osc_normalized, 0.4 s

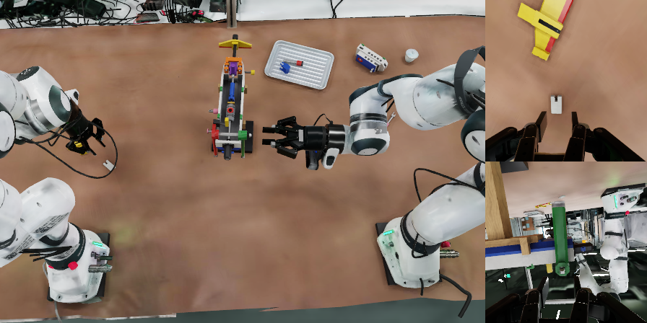R 269 -76 259, 9 100 1, -99 9 9, 39. L 342 491 84, -16 -22 -96, 77 -64 2, 38. Camera -271 20 1221, 43 -2 -90, -4 -100 0

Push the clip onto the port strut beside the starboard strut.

[0.000, 0.000, 0.000, 0.000, 0.000, 0.000, 0.11, 0.000, 0.000, 0.000, -0.003, 0.000, -0.003, 0.14]
